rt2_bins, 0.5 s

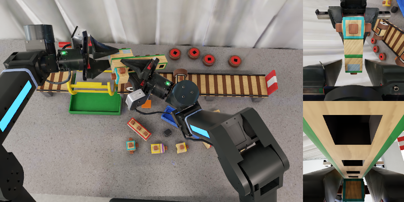R 447 81 297, 49 86 16, -19 28 -94, 31. L 473 110 300, 27 -91 -32, -19 28 -94, 46. Camera 150 3 845, 33 1 -94, -1 -100 -1

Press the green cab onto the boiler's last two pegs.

0 131 120 132 139 142 116 254 117 149 131 119 140 142 113
